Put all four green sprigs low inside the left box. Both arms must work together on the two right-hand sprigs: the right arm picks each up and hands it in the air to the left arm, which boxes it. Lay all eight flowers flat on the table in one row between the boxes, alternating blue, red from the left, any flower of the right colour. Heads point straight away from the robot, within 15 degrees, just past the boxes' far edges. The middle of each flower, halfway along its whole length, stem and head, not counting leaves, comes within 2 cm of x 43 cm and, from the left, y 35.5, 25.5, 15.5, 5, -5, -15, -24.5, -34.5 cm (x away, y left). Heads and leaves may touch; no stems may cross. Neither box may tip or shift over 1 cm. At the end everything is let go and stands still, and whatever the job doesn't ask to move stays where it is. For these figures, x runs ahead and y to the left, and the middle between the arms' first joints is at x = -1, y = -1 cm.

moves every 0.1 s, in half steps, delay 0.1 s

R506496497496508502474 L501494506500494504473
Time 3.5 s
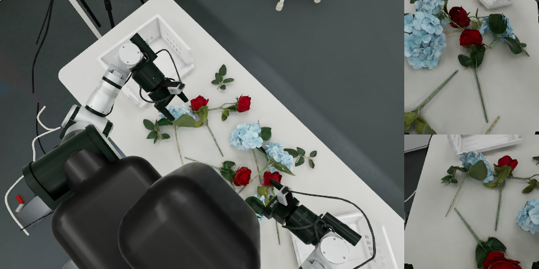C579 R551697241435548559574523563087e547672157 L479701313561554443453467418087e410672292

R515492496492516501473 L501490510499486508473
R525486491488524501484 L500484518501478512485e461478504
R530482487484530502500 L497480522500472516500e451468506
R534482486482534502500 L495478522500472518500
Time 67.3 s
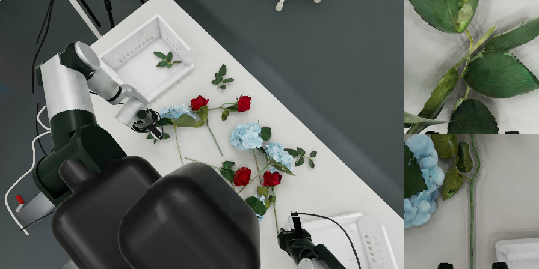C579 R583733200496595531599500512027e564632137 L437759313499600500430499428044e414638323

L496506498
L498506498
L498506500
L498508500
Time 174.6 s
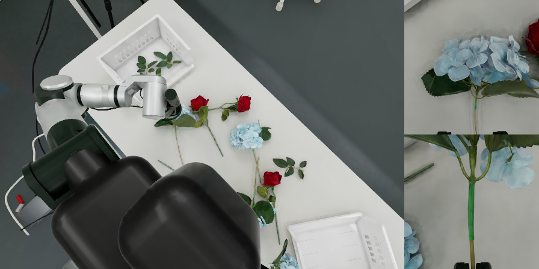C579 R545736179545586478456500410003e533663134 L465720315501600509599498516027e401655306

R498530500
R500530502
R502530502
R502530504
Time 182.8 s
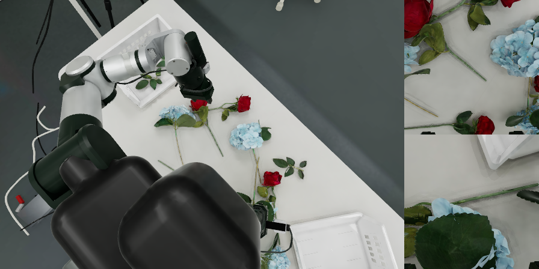C579 R563737212553585495490501401082e522678152 L501699322530592474590463475050e423651319

R519498524500496500500 L522490501495506495500
R520498522500494500500 L522490501495508495500
R520498520 L520492500496508496500
R520498522500494498500e498508518 L520492500496506496500
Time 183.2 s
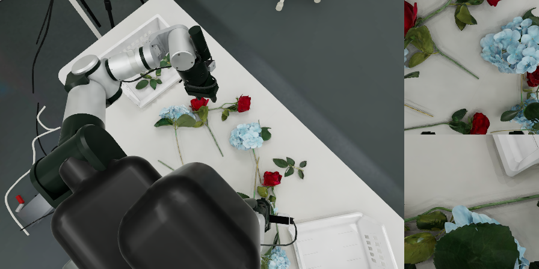C579 R566737216553585497492501400082e524679155 L505698323532590471587460472050e426652320

R519498524500494498500e498508520 L520492500495506495500
R517500524500496498500 L520492500495506495500
R519498524500494498500 L520494500496506496500
R519498524500494500500 L520492500496508496500
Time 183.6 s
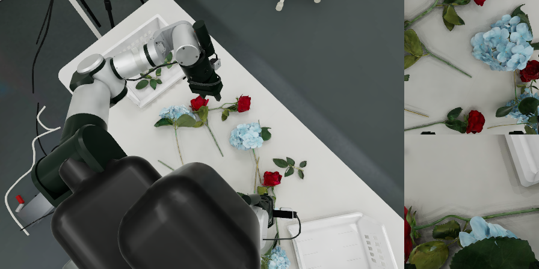C579 R569737221554584499497501400082e526681159 L509696323534588467584456469050e430651321

R519498524500494500500 L520492498495508495500e519488508
R519498524500494498500 L522492501495506495500e517488508
R518498522 L518494504496506496500
R517498524500496498500 L514494502498504496500
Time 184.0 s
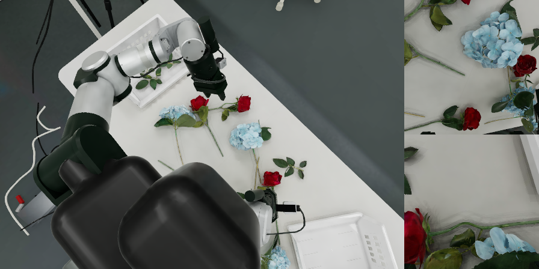C579 R572737225554584501501501400082e528681162 L513694324535586463582453467050e433650322

R519498526500494500500 L512496497498504498500
R519500526500494500500 L510496499
R519498526500494498500e504504521 L510496497496504498500
R517498526500494498500e502504520 L510496497496504498500
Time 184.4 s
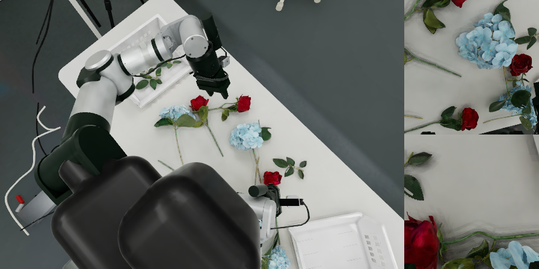C579 R576737230554584503505501400082e531682166 L515693324535585461580451466050e436650322

R517498526500494498500 L510496499498504498500
R519498524 L510496499498504498500
R517498524500496500500 L508498497
R515498526500494500500 L506500497e504490504
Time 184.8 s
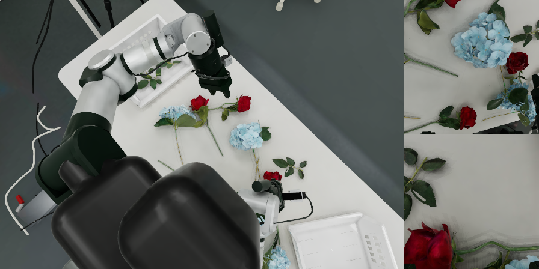C579 R579737235555584505509500400082e533682170 L517692325536584460579450465050e438649323

R515498526500494498500 L502500496e499490506
R515498526500494498500
R515498528500494500500
R515498528500494500500
